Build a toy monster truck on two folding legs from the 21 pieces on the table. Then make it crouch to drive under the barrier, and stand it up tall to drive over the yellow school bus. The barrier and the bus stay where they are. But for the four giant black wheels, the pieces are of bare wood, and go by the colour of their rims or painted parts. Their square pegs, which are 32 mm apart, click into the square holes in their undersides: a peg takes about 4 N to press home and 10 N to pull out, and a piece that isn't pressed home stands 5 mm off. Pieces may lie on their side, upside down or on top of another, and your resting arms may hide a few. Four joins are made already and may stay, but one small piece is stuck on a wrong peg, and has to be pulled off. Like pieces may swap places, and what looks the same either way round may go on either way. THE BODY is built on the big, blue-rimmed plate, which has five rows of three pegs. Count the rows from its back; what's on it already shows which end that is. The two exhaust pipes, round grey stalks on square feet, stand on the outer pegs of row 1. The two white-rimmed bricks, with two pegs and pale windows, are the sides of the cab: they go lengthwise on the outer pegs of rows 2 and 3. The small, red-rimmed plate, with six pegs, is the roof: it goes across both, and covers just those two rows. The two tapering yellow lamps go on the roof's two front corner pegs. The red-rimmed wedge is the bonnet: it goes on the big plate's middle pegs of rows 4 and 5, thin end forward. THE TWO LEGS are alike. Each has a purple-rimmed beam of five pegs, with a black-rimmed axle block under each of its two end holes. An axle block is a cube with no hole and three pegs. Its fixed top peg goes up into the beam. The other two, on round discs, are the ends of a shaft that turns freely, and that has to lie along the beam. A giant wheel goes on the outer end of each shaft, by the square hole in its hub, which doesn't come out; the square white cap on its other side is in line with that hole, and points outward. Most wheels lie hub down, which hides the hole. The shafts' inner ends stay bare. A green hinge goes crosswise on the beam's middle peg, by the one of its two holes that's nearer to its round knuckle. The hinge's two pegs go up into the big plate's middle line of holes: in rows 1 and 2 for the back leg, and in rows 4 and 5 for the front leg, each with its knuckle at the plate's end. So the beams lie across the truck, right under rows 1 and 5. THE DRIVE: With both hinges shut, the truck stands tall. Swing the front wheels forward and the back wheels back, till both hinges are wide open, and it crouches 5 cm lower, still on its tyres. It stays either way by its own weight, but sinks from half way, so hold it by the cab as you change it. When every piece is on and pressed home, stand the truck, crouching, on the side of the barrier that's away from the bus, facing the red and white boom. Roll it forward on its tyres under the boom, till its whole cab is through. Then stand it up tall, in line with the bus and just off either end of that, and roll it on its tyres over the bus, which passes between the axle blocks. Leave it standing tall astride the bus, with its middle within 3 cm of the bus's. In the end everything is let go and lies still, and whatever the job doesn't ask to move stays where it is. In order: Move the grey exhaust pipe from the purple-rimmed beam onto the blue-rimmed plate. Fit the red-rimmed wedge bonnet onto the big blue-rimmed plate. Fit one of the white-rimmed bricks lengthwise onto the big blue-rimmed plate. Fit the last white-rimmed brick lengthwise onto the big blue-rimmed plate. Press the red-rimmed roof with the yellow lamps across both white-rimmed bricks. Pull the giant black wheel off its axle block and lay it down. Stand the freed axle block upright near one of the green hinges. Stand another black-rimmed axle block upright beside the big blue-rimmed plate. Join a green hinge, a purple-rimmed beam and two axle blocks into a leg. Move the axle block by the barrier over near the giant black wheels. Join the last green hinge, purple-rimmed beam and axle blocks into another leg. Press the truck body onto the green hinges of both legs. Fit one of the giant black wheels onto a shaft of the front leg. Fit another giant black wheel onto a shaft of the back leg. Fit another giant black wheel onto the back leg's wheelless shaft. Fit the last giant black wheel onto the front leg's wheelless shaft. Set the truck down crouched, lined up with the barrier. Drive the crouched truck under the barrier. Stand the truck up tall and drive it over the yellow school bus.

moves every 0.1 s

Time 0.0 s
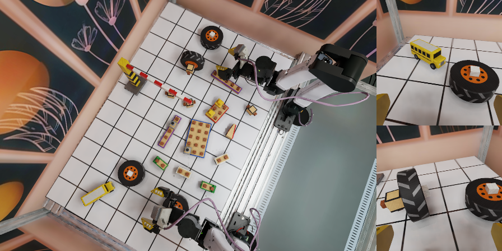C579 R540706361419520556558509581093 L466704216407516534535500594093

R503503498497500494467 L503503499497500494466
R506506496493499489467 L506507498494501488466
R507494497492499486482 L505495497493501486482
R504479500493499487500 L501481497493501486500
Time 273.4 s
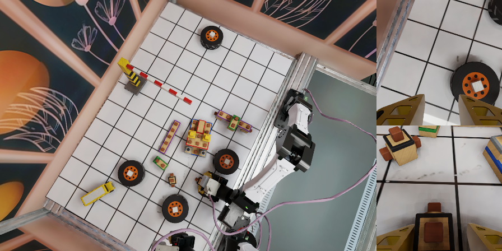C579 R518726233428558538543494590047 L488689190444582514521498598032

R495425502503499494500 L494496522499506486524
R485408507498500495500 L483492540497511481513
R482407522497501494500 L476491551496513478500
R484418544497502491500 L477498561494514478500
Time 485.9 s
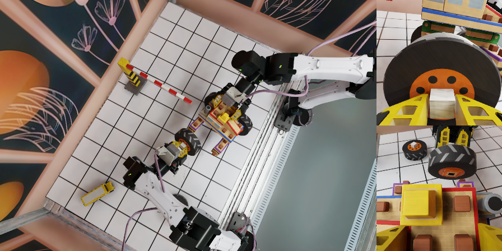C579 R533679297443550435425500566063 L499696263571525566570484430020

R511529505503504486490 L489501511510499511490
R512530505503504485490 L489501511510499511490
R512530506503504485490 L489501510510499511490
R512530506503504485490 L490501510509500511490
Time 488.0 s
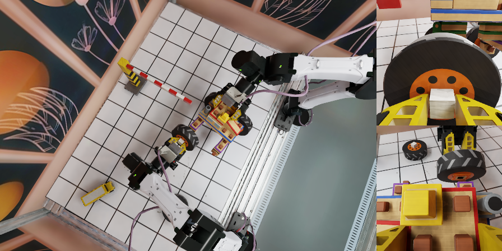C579 R533679297443550435425500566063 L497698267566526570573501431020

R511530506503504485490 L499500502
R512530505503504485490
R511529505503504486490
R511529506503504486490
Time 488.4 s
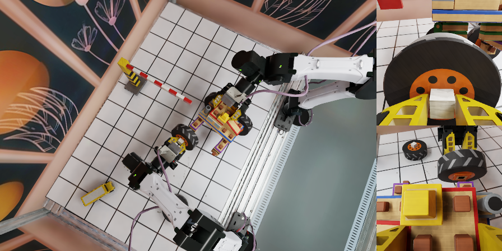C579 R533679297443550435425500566063 L497698267566526571573501431020

R511529506503504486490
R512530506503504485490
R512530505503504485490
R511529505503504486490
R511529506503504486490 L500501501
R511529506503504486490 L500502502
R512530506503504485490 L500502502
R512530505503504485490 L500502501
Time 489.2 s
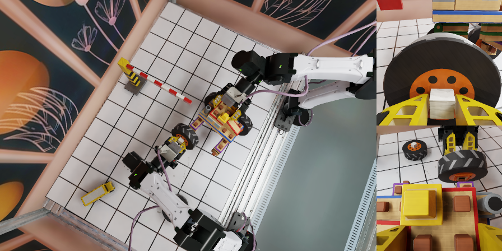C579 R533679297443550435425500566063 L497698268566525571573502431020

R511529505503504486490
R511529506503504486490
R511529506503504486490
R511530506503504485490
R512530505503504485490
R511529505503504485490
R511529506503504486490
R511529506503504486490
R511529506503504486490
R511529505503504486490
R511529505503504486490 L502501501
R511530506503504485490 L504502502499501499490
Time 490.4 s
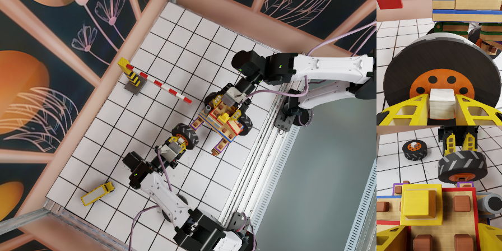C579 R533679297443550435425500566063 L497698268566525571573501431020

R512530506503504485490 L504501502
R512530506503504485490 L503500503
R511529505503504486490 L502500502
R511529506503504486490 L502500502
R511529506503504486490 L502500502
R511529506503504486490 L502500502
R511529505503504486490 L502500502
R511529505503504486490 L502500502
R512530505503504485490 L502500502
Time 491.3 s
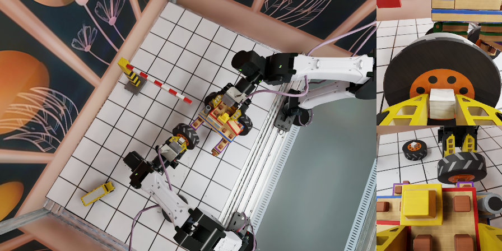C579 R533679297443550435425500566063 L498698268567525570572501431020

R512530506503504485490
R511529506503504485490
R511529506503504486490
R511529506503504486490
R511531506503504485490 L503502502
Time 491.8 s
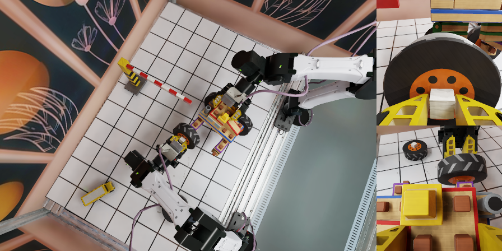C579 R533679297443550435425500566063 L498698269567526570572501431020

R512533506504505484490 L507505505499501499490
R513536507504505483490 L512508507499503499490
R514539507504505482490 L517510508499504499490
R515541508504506481490 L520511508499505499490
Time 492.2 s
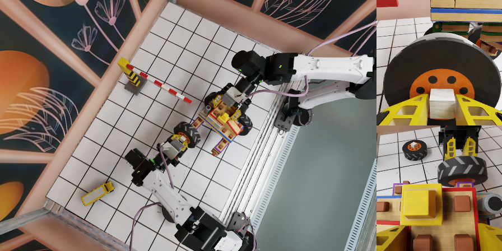C579 R533679297443550435425500566063 L499699270567526569572501430020

R516544508505506480490 L522513508498505499490
R515544508505506480490 L520511506498504498490
R516544508505506480490 L520511506498505498490
R513535508504504483490 L510504501499502499490
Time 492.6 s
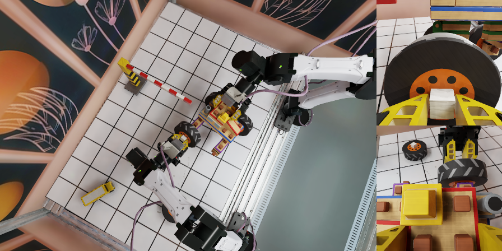C579 R533679297442550435426501567063 L499700270567526569572500430020

R510527507504504487490 L499497498501499500490
R510528506504503487490 L500498498
R510528505504503487490 L501498498
R510528506504503487490 L501498498
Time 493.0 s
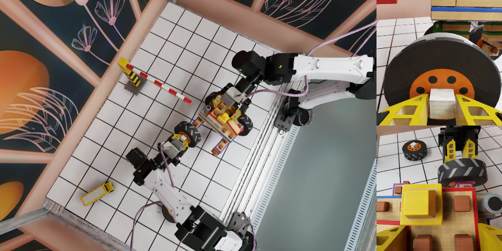C579 R533679297442550435426501567063 L499700270567526569572500430020

R510528506504503487490 L501498498
R510528506504503487490 L501498498
R510528506504503487490 L501498498
R510528506504503487490 L501498498
R510528506504503487490 L501498499
R510528506504503487490 L501498499
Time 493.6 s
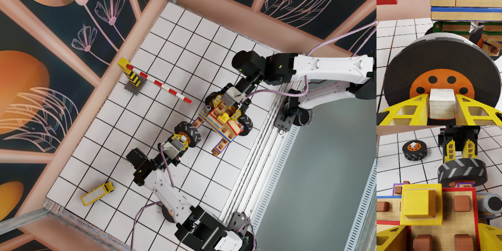C579 R533679297442550435426501567063 L499700270567525570572500431020

R510528506504503487490 L501498499
R510528505504503487490 L501498499
R510528505504503487490 L501498499
R510528506504503487490 L501498499
R510528506504504486490
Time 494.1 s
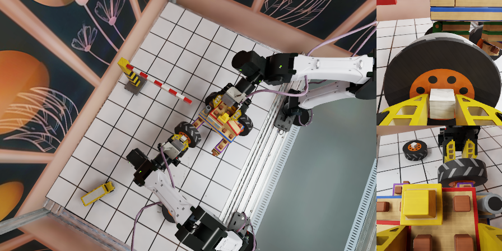C579 R534679297443550435425501567063 L500700270567525570572501431020

R510528506504504486490
R510528506504504486490
R510528507504504487490
R510528507504504487490
R510528507504504487490 L501500500499500499522
R510528506504504486490 L501501501499500499522
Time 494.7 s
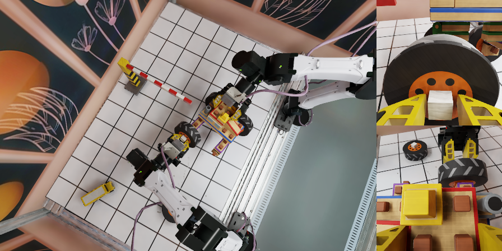C579 R534679297443550435425501567063 L500700270567526570572501431024

R510529506504504486490 L501502501499500499517
R510528506504504486490 L499504500
R510528507504504487490 L497505489496501498500
R510528507504504487490 L496505477493502498500
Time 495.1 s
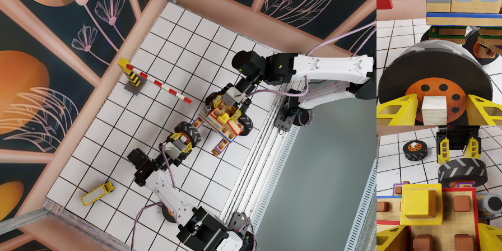C579 R534679297443550435425501566063 L502698269568525569571499430041

R510528507504504487490 L492500463483503499500
R510528507504504486490 L487499453474502500500
R510528508504504486490 L493499444460499504500
R510528508504504486490 L504499438449497507500
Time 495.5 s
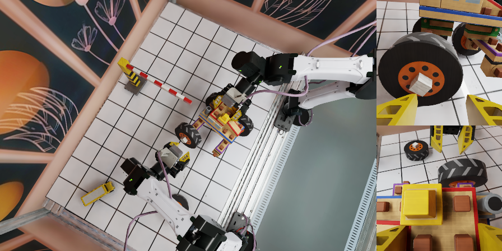C579 R534679296443550434425501566063 L499693258568540562572484432041

R509527508504504487490 L512493435446493512500
R509527508504504487490 L511488433446489516500
R509527508504504487490 L503500433448483518500
R509528508504504487490 L493514435448479519500
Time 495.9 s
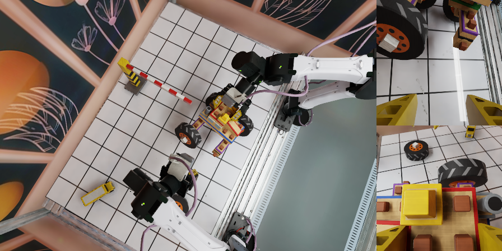C579 R534679296443550434425501566063 L505682242551574544582473450041

R509527508505504487490 L481528435449475519500
R509527508504504487490 L469533436452473522500
R509527508504504487490 L460540438454472523500
R509527508505504487490 L452543440456473525500
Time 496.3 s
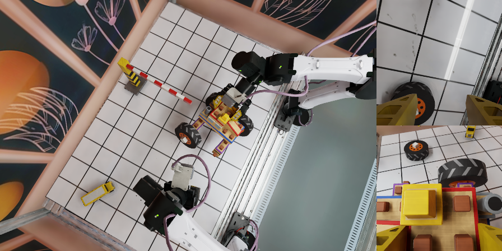C579 R534679296443550434425501566063 L504687226532593516594471483041

R509527508505504487490 L448544445460475526500
R509527508504504487490 L447544449464477526500
R509527508504504487490 L451540455470481524500
R509527508505504487490 L455536460475484522500
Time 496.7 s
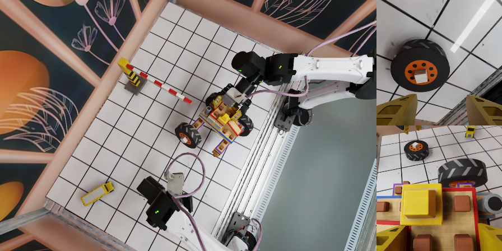C579 R534679296443550434425501566063 L498699214516598490598485509041

R509527508505504487490 L468533469482490515500
R509527508504504487490 L480532476487495508500
R509527508504504487490 L484524484491497505500
R509527508504504487490 L483516490493499505500
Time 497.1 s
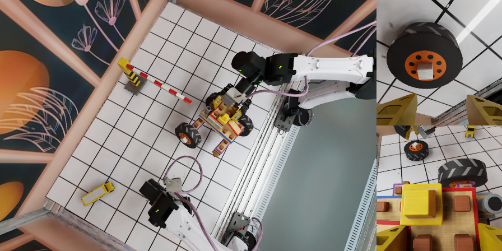C579 R534679296443550434425501566063 L497705209513597482598489516041

R509528508504504487490 L480511493495499506500
R509527508505504487490 L481510492495499505500
R509528508505504487490 L482510492494499505500
R509528508504504487490 L483510492494499505500
